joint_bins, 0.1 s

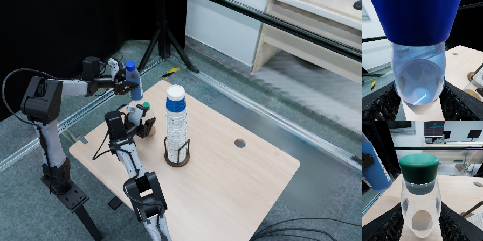R joints 66 156 137 -7 56 22, 402 235 132, 96 10 -24, 11 -99 0, 57. L joints 26 105 63 19 56 22, 478 388 191, 83 -52 -22, -54 -84 -4, 61. Camera -97 -363 1026, 49 41 -77, 65 -76 1

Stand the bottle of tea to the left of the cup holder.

128 129 127 129 128 128 125 128 128 128 128 128 128 138
